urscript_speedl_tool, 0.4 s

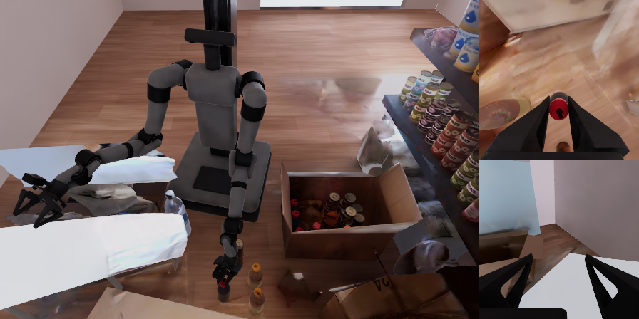R -639 749 449, -45 11 -88, -89 0 46, 89. L -69 1176 405, -27 76 -59, -90 1 44, 30. Base. Camera 1347, 0 74 68, 100 0 0

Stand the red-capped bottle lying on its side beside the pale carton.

speedl(in_tool([0.000, 0.000, 0.000, 0.00, 0.00, 0.00]), a=5) # right
rq_move(2) # right
speedl(in_tool([-0.002, 0.010, 0.018, -0.02, 0.02, 0.01]), a=5) # left
rq_move(255) # left
set_base([0.000, 0.000, 0.000])
